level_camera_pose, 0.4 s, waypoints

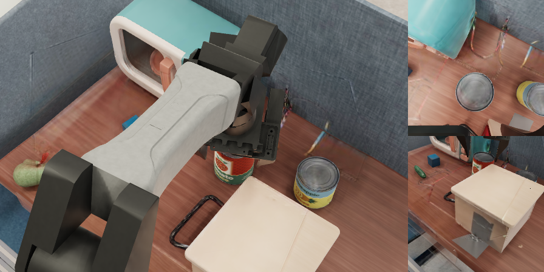R 39 737 442, 8 93 37, 98 -1 -18, 74. Camera 849, 0 84 55, 100 0 0
R510684360508593537598499482074

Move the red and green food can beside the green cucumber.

R511685365507590543598501482073
